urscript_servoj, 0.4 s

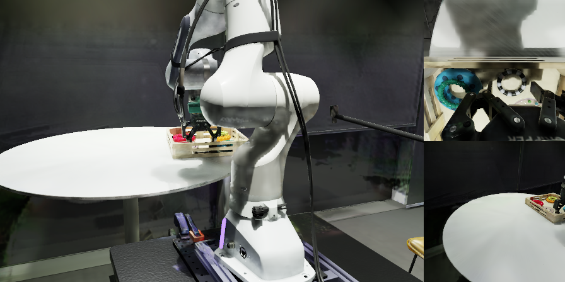R joints 1 19 -10 -123 2 142 3, 566 -92 23, -1 0 -100, 21 98 0, 74. Camera -641 381 359, 89 -38 -23, -39 -92 0
servoj([0.0155, 0.3297, -0.1807, -2.1415, 0.0357, 2.4732, 0.0495])
rq_move(39)

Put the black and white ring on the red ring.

servoj([0.0112, 0.3485, -0.1768, -2.1428, 0.0500, 2.4933, 0.0392])
